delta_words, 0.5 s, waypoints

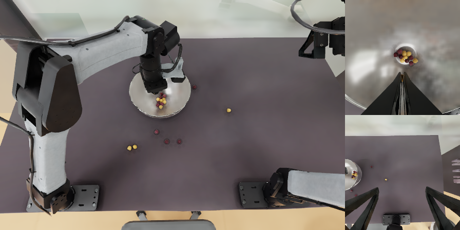R 349 306 318, -1 88 47, 100 0 2, 98. L -54 543 369, 2 100 3, 31 2 -95, 7. Camera 617, 1 89 45, 100 -1 0

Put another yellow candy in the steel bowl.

R right 0 tipaway 0 L left 5 down 26 near 4 tipnear 2 tipleft 2 open 1
